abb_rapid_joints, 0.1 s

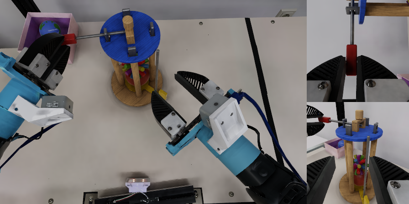R joints 34 60 -21 -6 -28 4, 283 -72 235, 78 61 -13, 62 -79 0, 52. L joints -12 74 -28 27 -43 70, 374 141 256, 88 -48 -2, -2 0 -100, 16. Camera 118 -34 622, 33 -2 -94, -4 -100 1
T_ROB_R: MoveAbsJ [34.2,60.4,-20.6,-5.5,-28.2,4.0], vmax, fine, tool0;
T_ROB_R: g_MoveTo 51.6;
T_ROB_L: MoveAbsJ [-11.6,73.9,-28.3,27.0,-42.7,69.5], vmax, fine, tool0;
T_ROB_L: g_MoveTo 15.6;

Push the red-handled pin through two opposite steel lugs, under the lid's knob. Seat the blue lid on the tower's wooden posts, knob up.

T_ROB_R: g_MoveTo 51.8;
T_ROB_L: MoveAbsJ [-14.2,74.6,-28.6,23.0,-42.5,72.4], vmax, fine, tool0;
T_ROB_L: g_MoveTo 0.0;
